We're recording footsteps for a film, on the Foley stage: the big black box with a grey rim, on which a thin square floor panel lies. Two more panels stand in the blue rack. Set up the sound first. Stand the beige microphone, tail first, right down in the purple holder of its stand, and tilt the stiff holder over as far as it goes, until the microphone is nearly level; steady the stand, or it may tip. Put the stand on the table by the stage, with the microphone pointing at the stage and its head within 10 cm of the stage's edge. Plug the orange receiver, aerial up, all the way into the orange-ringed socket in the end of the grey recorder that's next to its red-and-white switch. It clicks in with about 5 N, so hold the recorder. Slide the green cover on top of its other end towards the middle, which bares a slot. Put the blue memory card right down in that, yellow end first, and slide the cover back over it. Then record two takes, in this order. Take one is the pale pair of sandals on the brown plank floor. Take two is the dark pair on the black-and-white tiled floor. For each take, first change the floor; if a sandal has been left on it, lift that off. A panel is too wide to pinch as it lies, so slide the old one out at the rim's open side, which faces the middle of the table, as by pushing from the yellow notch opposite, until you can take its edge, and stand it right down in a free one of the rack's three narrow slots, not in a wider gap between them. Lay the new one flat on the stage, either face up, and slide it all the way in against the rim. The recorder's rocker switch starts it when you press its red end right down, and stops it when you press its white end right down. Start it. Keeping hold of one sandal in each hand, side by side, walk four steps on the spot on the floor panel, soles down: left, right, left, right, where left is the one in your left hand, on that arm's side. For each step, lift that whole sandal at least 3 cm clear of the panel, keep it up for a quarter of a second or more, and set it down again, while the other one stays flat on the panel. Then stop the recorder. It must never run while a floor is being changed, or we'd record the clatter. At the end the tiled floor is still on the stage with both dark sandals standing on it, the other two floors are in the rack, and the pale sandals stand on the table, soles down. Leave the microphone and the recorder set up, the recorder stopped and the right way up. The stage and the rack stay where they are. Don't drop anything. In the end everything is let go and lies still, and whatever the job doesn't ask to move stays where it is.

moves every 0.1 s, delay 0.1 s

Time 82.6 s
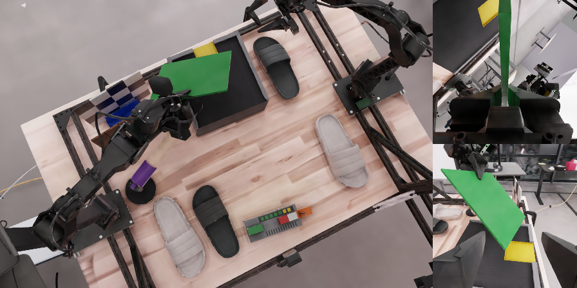C580 R525767384417528452450498586059 L481771337561541568473431567005

L456483494476492488496
L450490492478489495496
L444497491479488500496
L443506489480489505496
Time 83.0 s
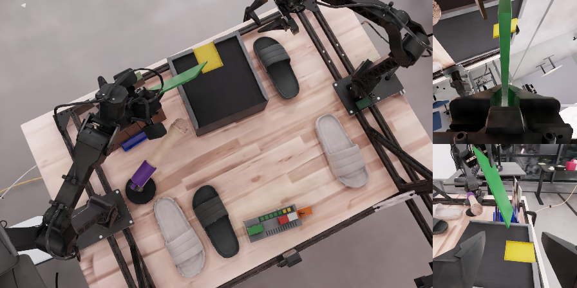C580 R525767384417528452450498586059 L462767335558555560455460580005

L444512488480491508496
L450520489480493509496
L454525490479495507496
L467525497483498503496
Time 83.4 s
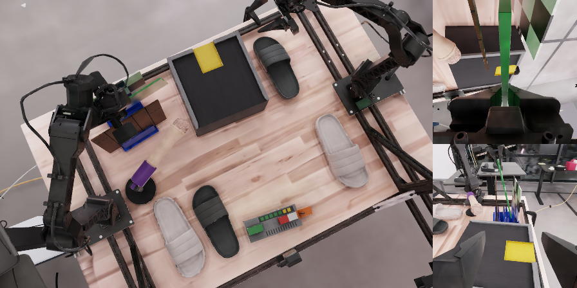C580 R525767384417528452450498586059 L440773330544576547448479583005

L477523503487499499496
L488518507492500497496
L493515508494500497496
L497507505
